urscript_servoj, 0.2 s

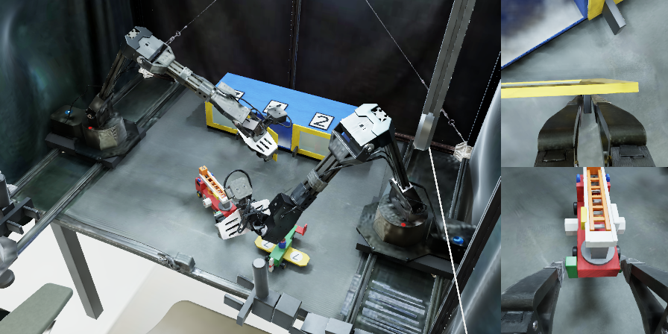R joints 44 24 26 98 -63 -44, -158 -43 76, 47 76 -45, 85 -53 0, 58. L joints 5 32 -2 30 49 -74, 123 -39 37, 40 -22 -89, -49 -87 -1, 8. Camera -963 -468 1076, 67 30 -68, 41 -91 0
servoj([0.7755, 0.4216, 0.4509, 1.7099, -1.0955, -0.7706]) # right
rq_move(35) # right
servoj([0.0925, 0.5508, -0.0307, 0.5283, 0.8481, -1.2889]) # left
rq_move(225) # left

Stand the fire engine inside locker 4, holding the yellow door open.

rq_move(192) # right
servoj([0.0771, 0.4559, 0.1371, 0.5277, 0.7084, -1.1538]) # left
rq_move(243) # left
